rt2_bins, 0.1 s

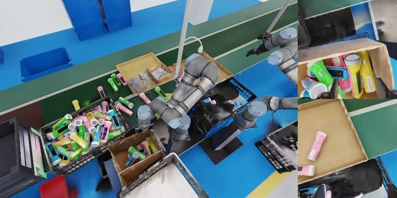R 378 -367 415, 47 -1 -88, 1 -100 2, 87. L -8 593 148, 4 0 -100, 11 -99 0, 56. Camera -461 643 1186, 58 -11 -81, -18 -98 0

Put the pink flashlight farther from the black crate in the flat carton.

0 128 128 128 128 128 128 1 132 130 129 126 128 118 92
